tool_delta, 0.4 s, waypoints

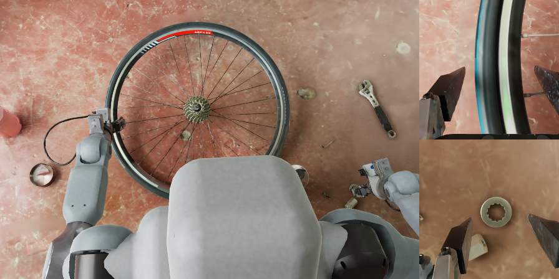R 535 1391 246, -6 98 17, 95 0 32, 58. L -365 1359 502, -6 77 64, 100 1 8, 71. Camera 1432, 0 96 29, 100 0 0

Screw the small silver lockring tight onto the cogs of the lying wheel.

R497497515500500500490 L501498500501500500460
